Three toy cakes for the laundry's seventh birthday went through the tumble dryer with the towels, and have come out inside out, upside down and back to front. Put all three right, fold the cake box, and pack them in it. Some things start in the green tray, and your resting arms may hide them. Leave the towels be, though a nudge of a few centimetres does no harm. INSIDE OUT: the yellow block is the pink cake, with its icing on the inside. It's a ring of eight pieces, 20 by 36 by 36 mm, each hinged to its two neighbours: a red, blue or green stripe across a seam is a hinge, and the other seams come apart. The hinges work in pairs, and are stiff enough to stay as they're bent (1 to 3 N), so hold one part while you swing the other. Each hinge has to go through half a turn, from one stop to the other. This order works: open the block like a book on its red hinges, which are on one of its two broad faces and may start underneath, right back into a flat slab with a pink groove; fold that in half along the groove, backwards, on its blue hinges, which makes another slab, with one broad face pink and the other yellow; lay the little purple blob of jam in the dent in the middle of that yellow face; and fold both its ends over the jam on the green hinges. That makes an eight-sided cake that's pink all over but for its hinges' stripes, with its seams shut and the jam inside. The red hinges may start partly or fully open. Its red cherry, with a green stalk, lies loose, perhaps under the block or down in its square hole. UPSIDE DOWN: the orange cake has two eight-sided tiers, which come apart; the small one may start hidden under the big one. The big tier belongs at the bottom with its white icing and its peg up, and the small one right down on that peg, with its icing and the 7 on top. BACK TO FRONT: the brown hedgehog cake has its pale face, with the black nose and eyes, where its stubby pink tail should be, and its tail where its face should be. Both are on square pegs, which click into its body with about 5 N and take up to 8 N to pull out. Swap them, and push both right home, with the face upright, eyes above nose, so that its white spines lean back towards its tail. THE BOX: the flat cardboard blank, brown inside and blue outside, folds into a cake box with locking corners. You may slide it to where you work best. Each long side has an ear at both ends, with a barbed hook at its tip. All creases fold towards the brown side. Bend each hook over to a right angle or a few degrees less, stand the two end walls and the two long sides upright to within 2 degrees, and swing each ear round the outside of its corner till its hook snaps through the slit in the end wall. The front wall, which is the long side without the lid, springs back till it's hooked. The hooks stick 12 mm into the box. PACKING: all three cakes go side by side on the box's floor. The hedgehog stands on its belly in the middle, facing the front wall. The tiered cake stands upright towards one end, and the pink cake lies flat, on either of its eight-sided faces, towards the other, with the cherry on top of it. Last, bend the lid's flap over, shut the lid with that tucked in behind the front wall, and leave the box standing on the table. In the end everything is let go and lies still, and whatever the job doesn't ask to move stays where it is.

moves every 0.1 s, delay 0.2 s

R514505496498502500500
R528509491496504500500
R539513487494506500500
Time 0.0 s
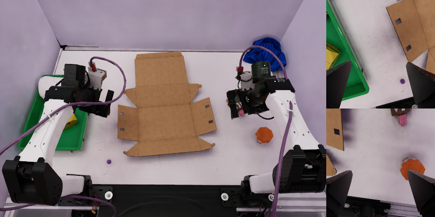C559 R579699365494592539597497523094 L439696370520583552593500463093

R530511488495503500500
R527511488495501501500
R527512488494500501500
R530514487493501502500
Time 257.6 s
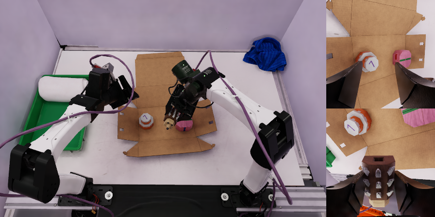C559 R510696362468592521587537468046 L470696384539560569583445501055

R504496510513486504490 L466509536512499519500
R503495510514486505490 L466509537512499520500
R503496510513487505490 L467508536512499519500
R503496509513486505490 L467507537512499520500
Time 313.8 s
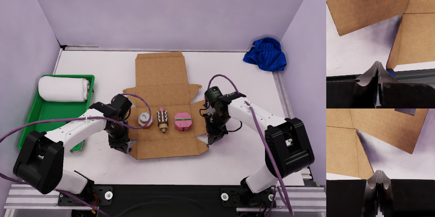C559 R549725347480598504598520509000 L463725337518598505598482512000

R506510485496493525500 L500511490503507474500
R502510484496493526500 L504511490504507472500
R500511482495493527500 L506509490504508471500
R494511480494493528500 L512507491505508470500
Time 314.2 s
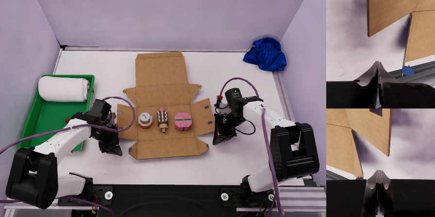C559 R553727348458591505591542507000 L459727336538592509591461514000

R490510479493494528500 L516506491506508469500
R485504480495494522500 L520503493505507476500
R483500483496495516500 L522501494503506482500
R484494487497496508500 L520494498502505490500
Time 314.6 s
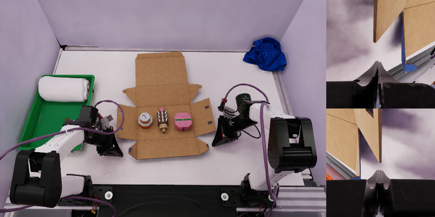C559 R552729347437577502577563508000 L460729336560579512579439511000

R485492488497497502500 L518492500500504495500
R487489489496498496500 L514490499497503501500
R490485494497500492500 L511486504497501506500
R493483499498501486500 L510485508497500512500
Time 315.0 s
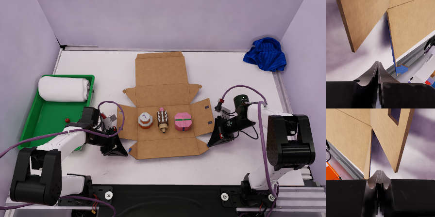C559 R546728346430571499571570511000 L466727336567573511573432506000

R494485499498502482500 L508488506496499517500
R498491494496502485500 L503495501495498514500
R503498490495503489500 L498501498495497510500
R509503488493503492500 L495506496495497506500
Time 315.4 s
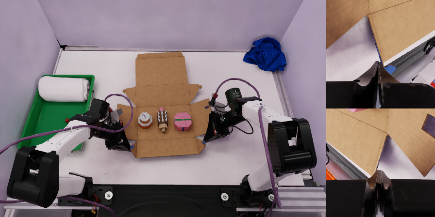C559 R541722349438578502577561515000 L471721340559580510580440502000

R509503487494502494500 L495506496495498503500
R509503488495501494500 L496505497497499503500
R508503488495500495500 L496505497497500502500
R508503488496500495500 L497505497497500502500
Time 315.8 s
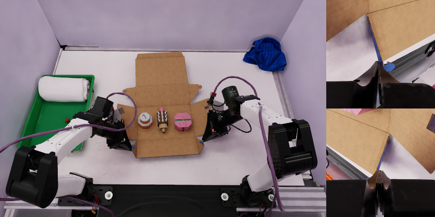C559 R541722349440580502579560511000 L470721339557582510582443506000

R508503488496499495500 L497505497497500502500
R508503489496499495500 L497505497498500502500
R508503489496499495500 L497505497498500502500
R508503488496499495500 L497505497498500502500
R508503489496499495500 L497505497498501502500
R508503489496499495500 L497505497498501502500
R508502489496499495500 L497505497498501502500
R508502489496499495500 L497505497498500502500
R508503489496499495500 L497505497498501502500
R507503489496499496500 L497504498
R507503489496499496500 L498504498
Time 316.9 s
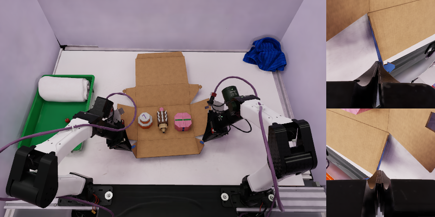C559 R541722349440580502580559511000 L470722339556582510582443507000

R507503489496499496500 L498503498
R507503489496499496500 L498502499
R507503489496499496500 L498502499
R507503490497499496500 L498502499
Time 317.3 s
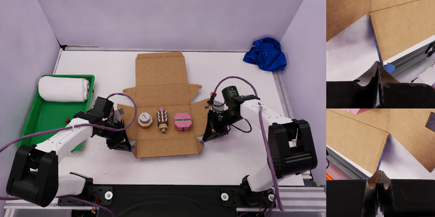C559 R541722349440580502580559511000 L470722339556582509582444507000

R506502492498499496500 L498502499
R504502495 L498502499
R503501497 L498502499
R502501497 L499502500
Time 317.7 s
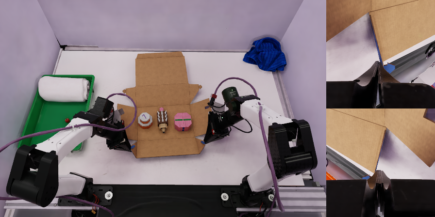C559 R542722347442582499581558508000 L470722339556583509582444508000

R502501498 L499501500
R502501498
R502500498
R502500498
R502500498
R502500498
R501500499
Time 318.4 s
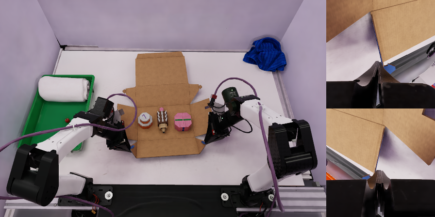C559 R543722347443582499582557508000 L469723338555583508583444507000

R501501499
hold
hold
hold
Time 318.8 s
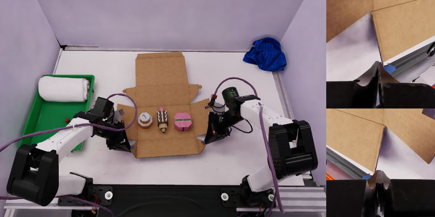C559 R543722347443582499582557509000 L469723338555583508583444507000

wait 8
R511502497500501500500 L489502498
R521504495500502500500 L478504496500501500500
R528492501500503498500 L471498497499502501500
R530479507499502496500 L471491495499504502500
R522475509500500496500 L481488493498505501500
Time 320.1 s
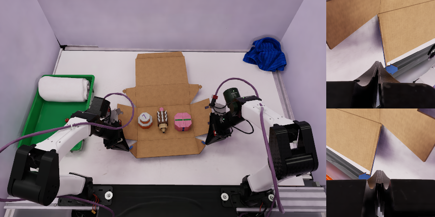C559 R546723346444583500582556510000 L465723340554584510583445508000

R516473521503500495500 L484480502500505502500
R513479526502501493500 L483476508499504504500
R513482531502502492500 L481473514499503506500
R509489539503503491500 L483481524500501508500
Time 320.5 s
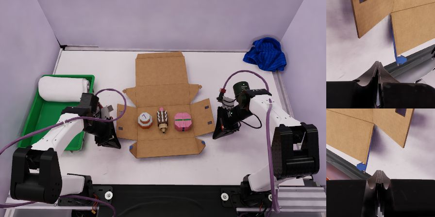C559 R552716350447585503584553511000 L458719342552585510585448507000

R506496542504504491500 L487492527501500509500
R504500544504505491500 L490499532501499510500
R502501546505505492500 L491502537503499510500
R499500549507505492500 L492501542505498511500
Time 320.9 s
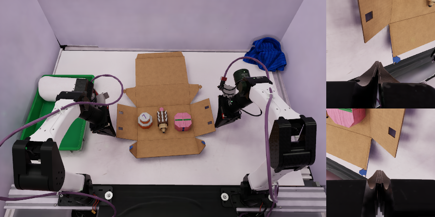C559 R554712362453588508588545513000 L454712352546588513588453505000

R498500552508505492500 L493501545507498510500
R498500554509506492500 L493501547508497510500
R498500556510506492500 L494501549508497510500
R499501556510507492500 L495501550508497510500
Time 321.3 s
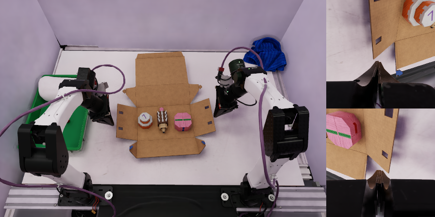C559 R554712374461591514592538513000 L450712364537591517592462505000

R498500556510507492500 L495501551508496510500
R498500557510506493500 L495501550508496510500
R498500557510506493500 L495501550509496510500
R499500556511506493500 L495500551509496511500
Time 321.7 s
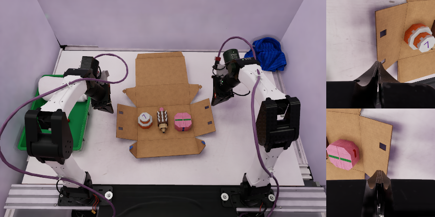C559 R553712390469592523595528513000 L448712381527593525596471504000

R499500556511507492500 L496500551509496511500
R499499555511506492500 L496499552509495510500
R497506555511506493500 L497506550509495510500
R496514550510506493500 L498512547509495509500
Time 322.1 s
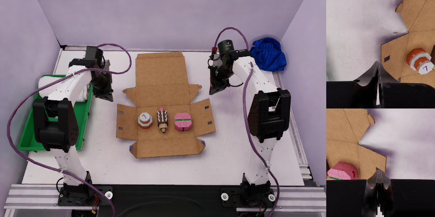C559 R552712402476592531597521513000 L447712394518593531598480504000

R496520544508506494500 L499516543508496509500
R498515534507506495500 L501512531506497506500
R497515526506505497500 L504513521506497504500
R498513519506505499500 L506514513505498502500
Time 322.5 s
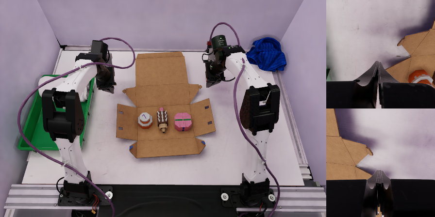C559 R551716414482592536598514513000 L446717406510593537599487505000

R497514516506504500500 L508516509505498501500
R497519513504504500500 L508521505502498501500
R497521510502503500500 L507525501
R497518510503503500500 L506523500
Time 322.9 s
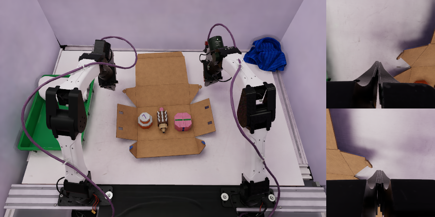C559 R550719417485591539599512512000 L446719411508591541599489505000

R497518510503503501500 L506521499
R498519508502504500500 L506520499
R498517509502504500500 L506519500
R498515510502504500500 L506520499
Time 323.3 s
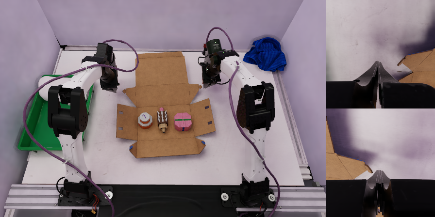C559 R549723417485590540599511512000 L447723411507591541599490506000

R498514509502503500500 L506517498
R500514507501503500500 L505514497
R501513506501503500500 L505511498
R501511506501503500500 L505510498
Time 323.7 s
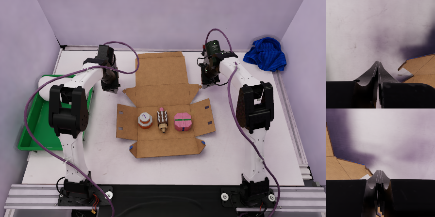C559 R549724418485590541599511512000 L447725412507591541599490506000

R501510506501503500500 L505511497
R501509507501503500500 L505511497
R501509507501503500500 L505511497
R501509507501503500500 L504511496
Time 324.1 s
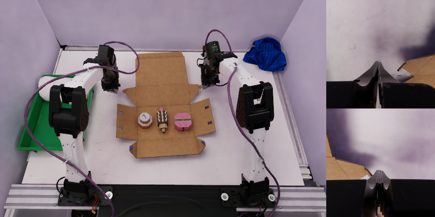C559 R549725418485590541599511512000 L447725412507591541599490506000

R501509507501503500500 L504511496
R501509507501503500500 L504511496
R501508506501503500500 L504511496
R501505504 L504511496
R501501503 L504509497
L503505499
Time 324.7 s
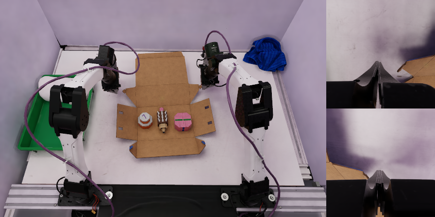C559 R549727419485590541599511511000 L448726412507591541599490506000

hold
hold
hold
hold
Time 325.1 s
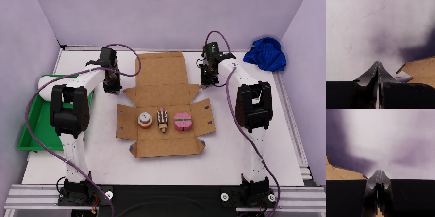C559 R549727419486590542599511510000 L449728411506591541599490507000

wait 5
R497497499 L504497501
R493495498 L509495502
R489494497 L514494501
R486492496 L516492502
R487492496 L512492502
R487491496 L510491503
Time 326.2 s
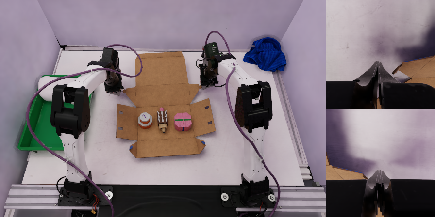C559 R548727419487590542599511509000 L451728410506591541599490507000

R488491496 L508490504
R489490496 L510489505
R488489496 L510489505
R488489496 L512489505
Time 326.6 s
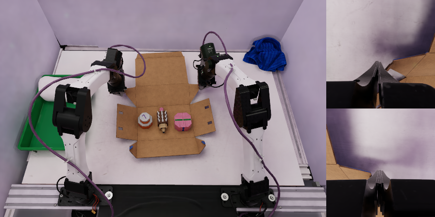C559 R545727418487590542599511509000 L453728410506592540599491507000

R487488496 L513489504
R487488496 L510490504
R488488497 L507491504
R488488497 L504491505
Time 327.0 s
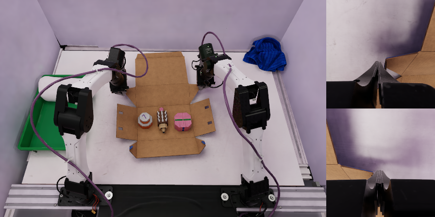C559 R545727418489590542599509508000 L456727410505591540599491507000

R488487498500498503500 L504492505
R488488498500498503500 L503492504
R488487498500498503500 L504494503
R488488498500498503500 L504494503
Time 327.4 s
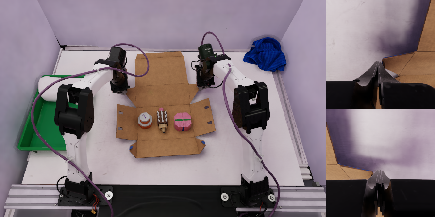C559 R545727418489590542599508507000 L457726410505592540599491508000

R488487498500498503500 L504494503
R488488499501498503500 L504494503
R488488499501498503500 L504494503
R488488499501498503500 L504494503
R488488499501498503500 L504494503
R488488499501498503500 L503494503
R489488499501498503500 L503495503
R489489499501498503500 L503497502
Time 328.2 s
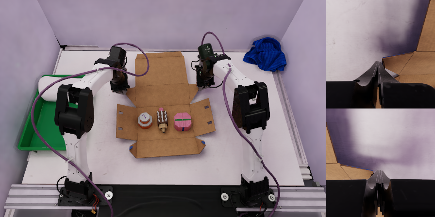C559 R545727418490590542599508507000 L456726410504592540599492508000

R491491500501498503500 L504498503
R491492500501498503500 L504498503502502498500
R491492500501498503500 L504498503502502498500
R492492500501498503500 L504498503502501498500
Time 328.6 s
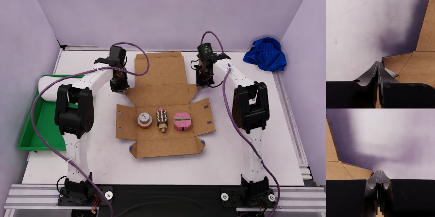C559 R544726417489590541599508507000 L456725410503592540599493509000

R492492500501498503500 L504498503502501498500
R492492500501498503500 L504498503502502498500
R491493500501498503500 L504498503502502498500
R492493500501498503500 L504498503502502498500
R492493500501498503500 L504498503502502498500
R492493501501498503500 L504498503502501498500
R492493501501498503500 L504498503502501498500
R492493501501498503500 L504498503502501498500
R492493501501498503500 L504498503502501498500
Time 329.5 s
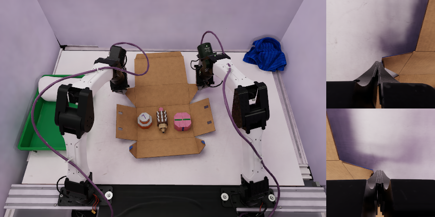C559 R544726417489591541599508507000 L456725410503592540599493509000

R492494501501498503500 L504498503502501498500
R492494501502498503500 L504498503502501498500
R492495502502499503500 L504498502502501498500
R492495502502499503500 L504498503502501498500
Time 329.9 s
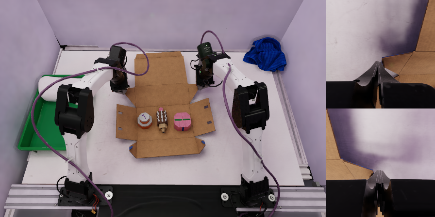C559 R544726417490591541599508507000 L456725410503592540599493509000

R492495502502499503500 L504499503502501498500
R492495502502499503500 L504499502
R492495502502498503500 L504498502
R493495502502498503500 L504499502
R493495502502499503500 L504499502
R493495502502499503500 L504499502
R493495502502499503500 L504498502
R493495502502499503500 L504499502
R493495502502499503500 L504499502
R493495502502499503500 L504498502
R493495502502499503500 L504499502
R494496501501499503500 L504499502
R494496501501499502500 L504499502
R495497500 L504499502502501498500
R496498500 L505499502502501498500
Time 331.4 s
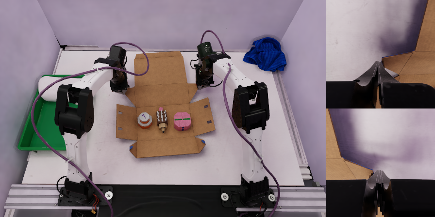C559 R543725417488590541599509508000 L456725410503592540599493508000

R496499500 L505499502
R496499500 L505499501
R496499500 L505499501
R496499500 L505499501
R496499500 L505499501
R496499500 L505499501
R496499500 L505498501
R496499500 L505497501
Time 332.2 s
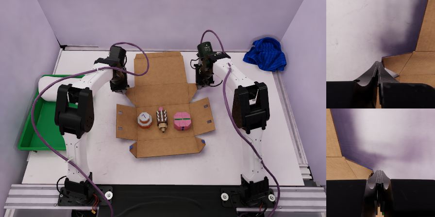C559 R543725417488590542599509508000 L456726411503591541599493508000

R496499500 L505497500
R497499500 L505496500
R497499500 L505496500
R497499500 L505496500
R497499500 L504496500
R497499500 L505496500
R497499500 L505496500
R497499500 L504496500
R497499500 L504497500
R498500500 L505497500
L505496500
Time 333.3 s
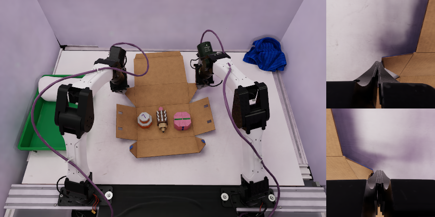C559 R543724418488590542599509508000 L456726411503591541599493508000

L505496500
L505496500
L505496500
L505496500
L505496500
L505496500
L505496500
L505497500
R506504501499499507500 L498499500501501492500
R512507503498499513500 L491502501501501485500
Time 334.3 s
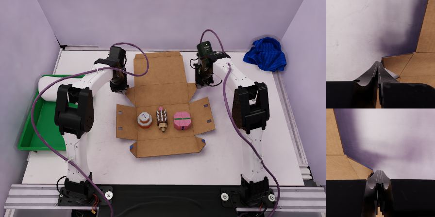C559 R542724418488590542599510508000 L455726411503591541599493508000

R514509504498499520500 L490504501502501478500
R519512504497500522500 L490504502502501475500
R524513504496502522500 L491504503503501475500
R528511505496503521500 L490505503503500475500
